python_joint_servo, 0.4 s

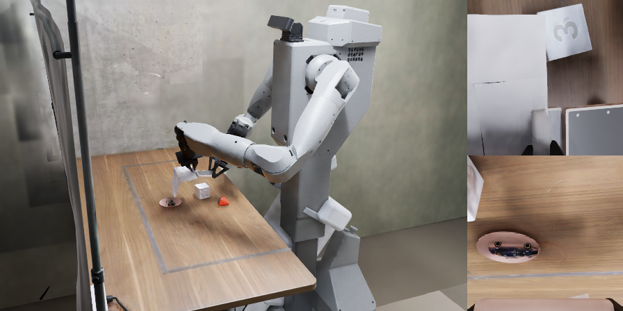R joints -16 -35 54 126 85 25 91, 421 -55 152, 52 -4 -85, 8 100 0, 61. L joints 49 25 -64 -91 -7 52 83, 506 -67 177, -25 -37 -90, -97 9 23, 9. Camera 956 1705 901, -32 -88 -34, -94 34 0
right.servo_j([-0.286, -0.607, 0.950, 2.191, 1.490, 0.429, 1.581])
right.gripper.move(0.061)
left.servo_j([0.852, 0.445, -1.115, -1.591, -0.128, 0.913, 1.453])
left.gripper.move(0.009)

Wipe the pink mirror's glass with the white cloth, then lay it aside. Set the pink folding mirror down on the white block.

right.servo_j([-0.292, -0.613, 0.963, 2.193, 1.491, 0.415, 1.578])
right.gripper.move(0.020)
left.servo_j([0.909, 0.476, -1.127, -1.510, -0.081, 0.850, 1.480])
left.gripper.move(0.000)
